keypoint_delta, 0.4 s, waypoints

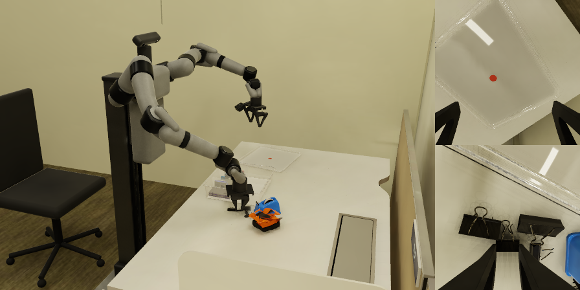R 85 829 1548, 0 99 13, 99 -1 11, 22. L 191 654 2123, 0 100 0, -42 0 91, 89. Camera 850, 0 34 94, 100 0 0

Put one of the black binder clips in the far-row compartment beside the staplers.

R500420498504499500492500498 L500500500
